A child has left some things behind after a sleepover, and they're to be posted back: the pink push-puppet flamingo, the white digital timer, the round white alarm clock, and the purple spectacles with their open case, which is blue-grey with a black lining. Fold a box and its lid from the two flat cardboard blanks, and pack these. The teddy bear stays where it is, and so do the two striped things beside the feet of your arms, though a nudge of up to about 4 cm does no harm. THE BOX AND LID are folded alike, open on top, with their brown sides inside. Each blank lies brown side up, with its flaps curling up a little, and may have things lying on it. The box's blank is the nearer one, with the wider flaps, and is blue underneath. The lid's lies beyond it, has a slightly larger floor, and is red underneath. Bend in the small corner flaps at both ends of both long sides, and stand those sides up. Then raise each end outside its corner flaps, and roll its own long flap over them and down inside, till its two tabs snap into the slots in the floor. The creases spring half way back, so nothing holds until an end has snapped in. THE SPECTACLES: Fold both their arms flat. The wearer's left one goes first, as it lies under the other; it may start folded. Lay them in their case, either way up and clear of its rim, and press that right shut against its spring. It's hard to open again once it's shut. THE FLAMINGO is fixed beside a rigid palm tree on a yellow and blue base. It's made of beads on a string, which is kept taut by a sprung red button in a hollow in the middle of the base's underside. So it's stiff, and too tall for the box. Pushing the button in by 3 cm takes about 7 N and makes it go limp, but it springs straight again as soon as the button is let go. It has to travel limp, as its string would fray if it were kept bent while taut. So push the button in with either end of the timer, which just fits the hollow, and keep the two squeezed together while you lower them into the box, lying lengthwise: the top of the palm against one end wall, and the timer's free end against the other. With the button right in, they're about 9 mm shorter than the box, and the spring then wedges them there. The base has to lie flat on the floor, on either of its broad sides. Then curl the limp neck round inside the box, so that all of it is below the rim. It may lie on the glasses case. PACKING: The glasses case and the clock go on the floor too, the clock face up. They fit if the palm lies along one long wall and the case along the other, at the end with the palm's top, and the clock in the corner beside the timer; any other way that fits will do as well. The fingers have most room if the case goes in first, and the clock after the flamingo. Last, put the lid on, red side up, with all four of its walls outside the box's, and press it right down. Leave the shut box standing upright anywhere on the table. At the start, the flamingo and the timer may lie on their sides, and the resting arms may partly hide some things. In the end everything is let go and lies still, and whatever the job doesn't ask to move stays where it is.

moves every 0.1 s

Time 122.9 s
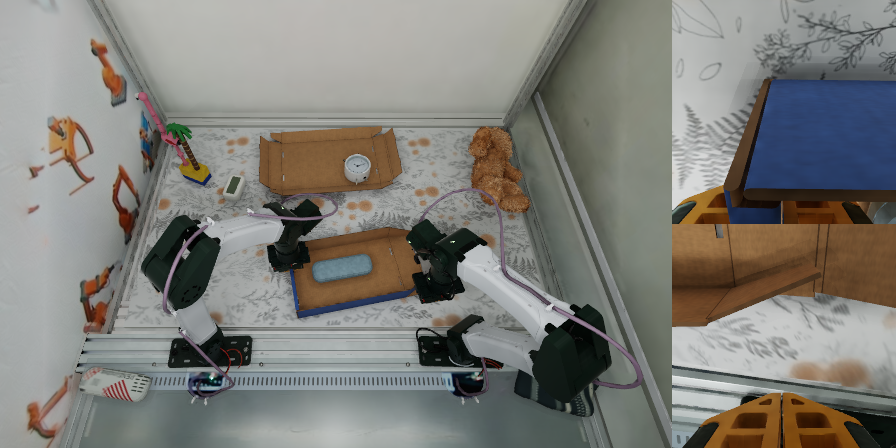C560 R556722323501600498599499516000 L466737350498600497599502516008

R496496511505500502500
R495496511505500502500
R495496510504500502500
R495496510504500502500
R494496510504500503500
R494496510504500503500
R494496510504500503500
R494496510504500503500
R494496508504500502500
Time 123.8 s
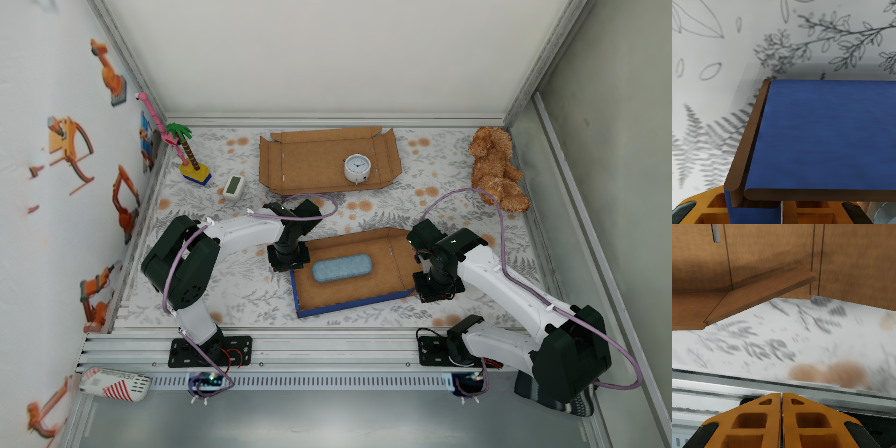C560 R556722323501600499599499515000 L466737350498600497599502516008

R495496505504500502500
R495511503504499502500
R495526503504499503500
R496540501503499502500
R494533506503499502500
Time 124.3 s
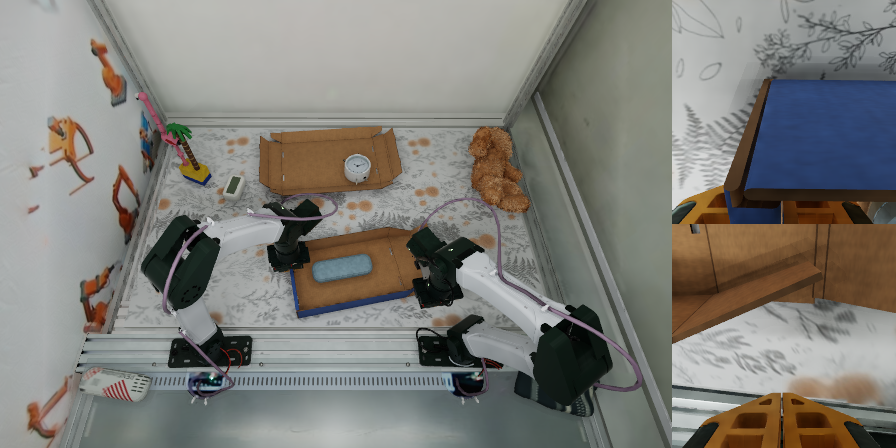C560 R557729322501600499599499514000 L466737350498600497599502516008

R491522514504499503500
R489511523505499503500
R489507525503499502500
R490505525
R489502528503498501500
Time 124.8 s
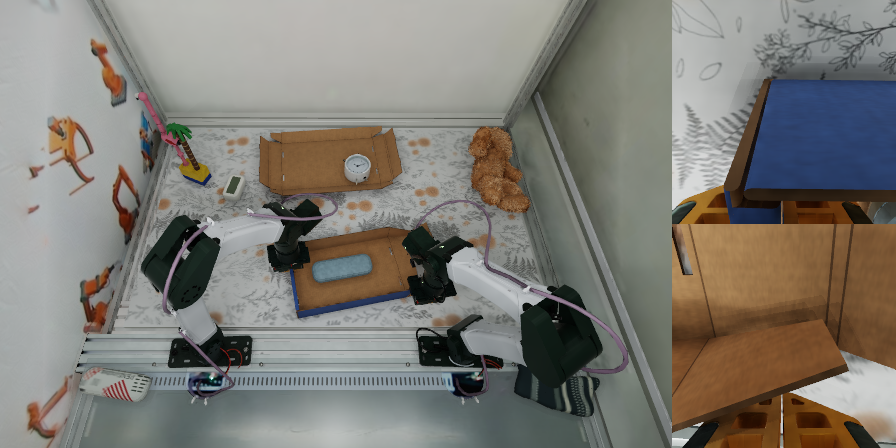C560 R555734327501600499599499513000 L466737350498600497599502516008

R485495533504498503500
R482492534505497503500
R479489536505497503500
R477489535505497503500
R482470526504497503500
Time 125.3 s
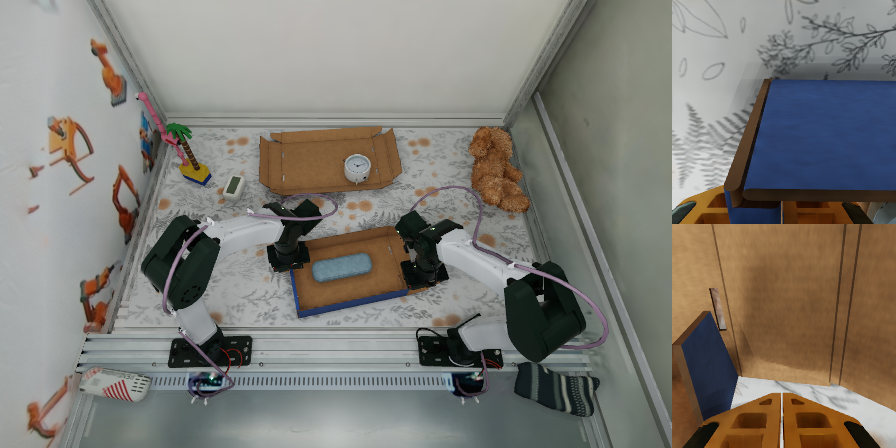C560 R552731336502600500599498513000 L466737350498600498598502518008

R487452515503497502500
R489458522502498502500
R494476525
R496494530496498500500
R498503524495497499500
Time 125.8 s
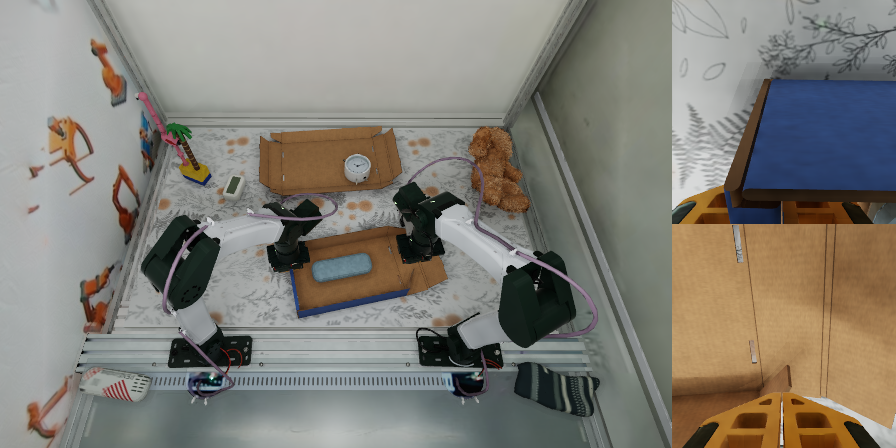C560 R548720349500600505599499512000 L466737350498600498598503518008

R495502528496496500500
R492500535498496501500
R491500544499497501500
R493501531499497501500
R493501530498496501500
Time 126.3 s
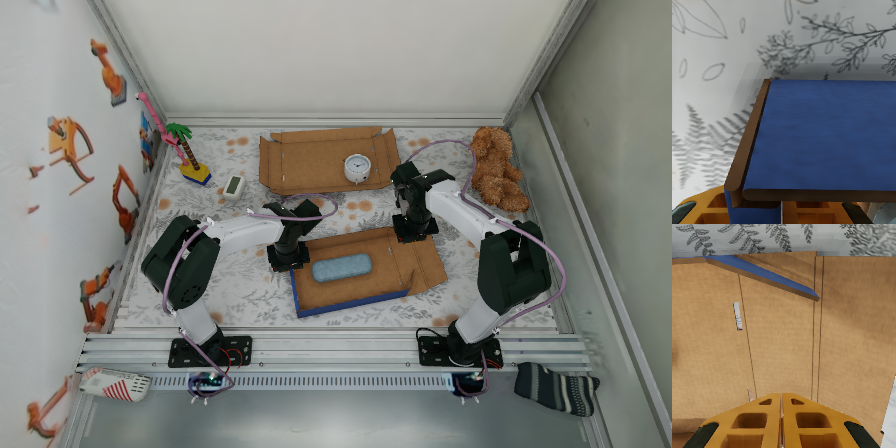C560 R547720362501600504599499512000 L466737350498600498599502517008

R493501534498496501500
R492502542498497501500
R493504543497497501500
R493504540497497501500
R493504541496497501500
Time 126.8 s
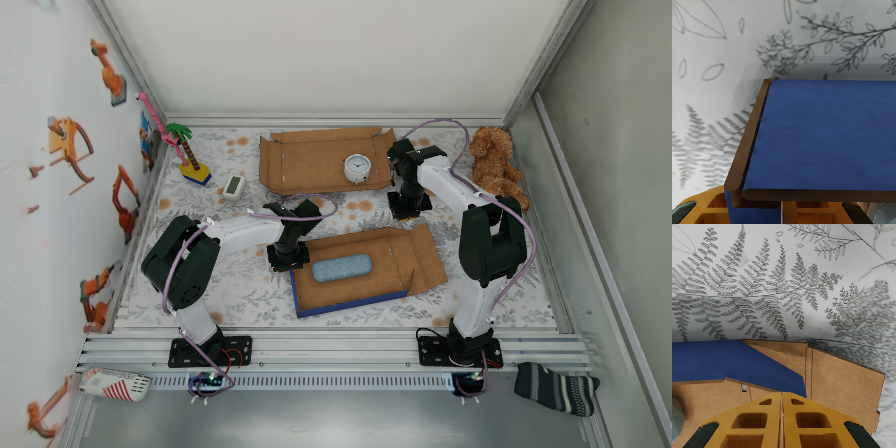C560 R545720380500600506599499512000 L466737350498600498599502517008

R495504525496497500500
R496520512496497500500
R497535500496497500500
R497548501496497500500
R496544500497497501500
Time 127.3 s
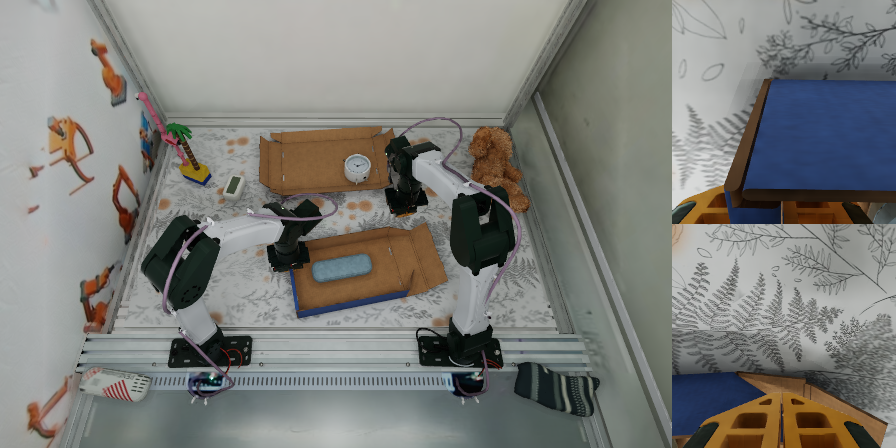C560 R545727384501600503599499513000 L466737350498600498599502517008

R496532500499497502500
R495517488501497502500
R496511474501497502500
R494502469501497502500
R490491474504497504500
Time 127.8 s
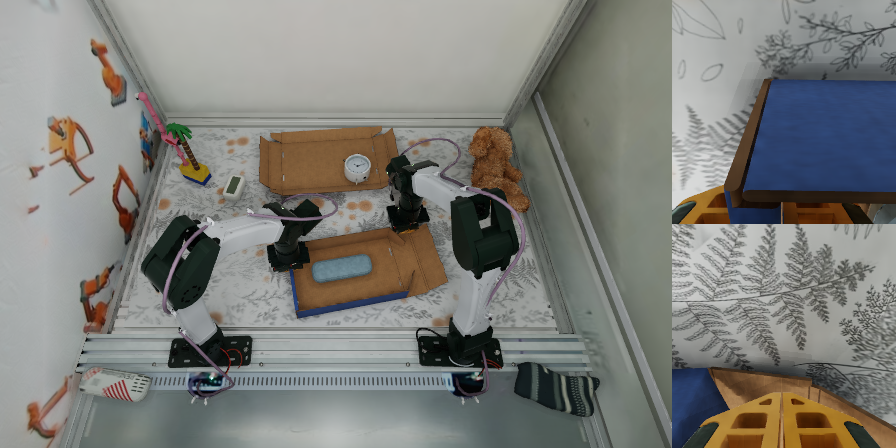C560 R547734376502600500599498514000 L466737350498600498599502516008

R485489479504497504500
R486492477503498503500
R488474483501499503500
R491454489
R508455492500500503500
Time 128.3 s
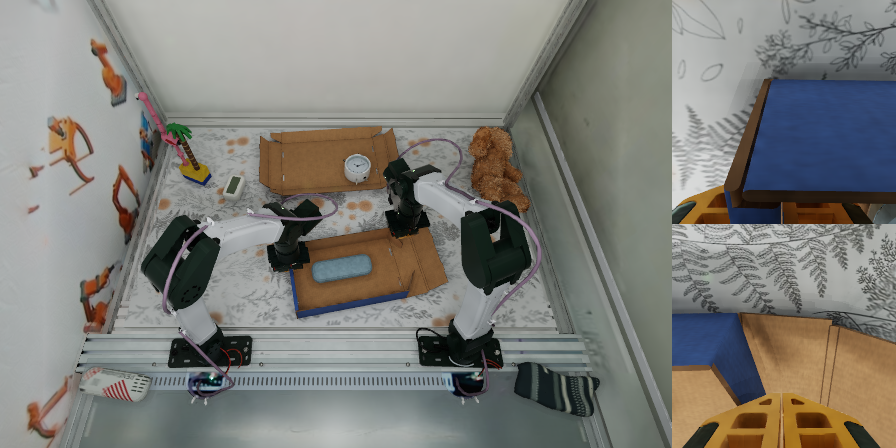C560 R545726370501600503599499515000 L466737350498600498599502516008

R523465491500500504500
R536480485497500504500
R542490482495499504500
R539494480494496505500
R532494480495494506500
